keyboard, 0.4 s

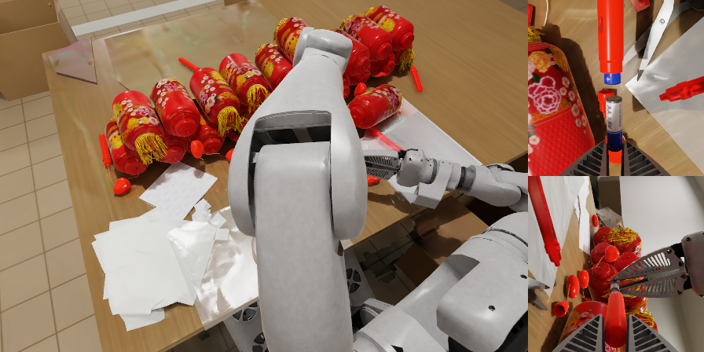R 229 633 508, -96 5 28, -3 -100 8, 20. L 63 630 545, -10 97 24, -25 21 -95, 12. Camera 749, 0 81 58, 100 0 0

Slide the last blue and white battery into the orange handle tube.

R> x20 L> d4 r1 e1 x12
